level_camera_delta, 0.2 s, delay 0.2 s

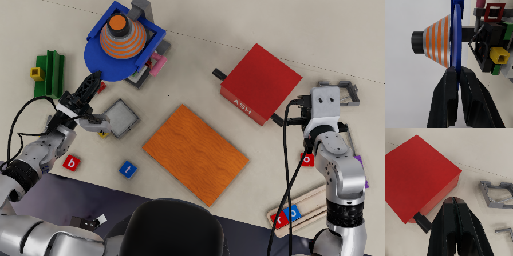R 232 787 241, -7 63 78, 100 0 9, 0. L -199 791 303, 54 -1 84, 1 100 1, 4. Camera 911, 0 97 23, 100 0 0

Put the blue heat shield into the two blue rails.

R500500500 L512503519500499501496
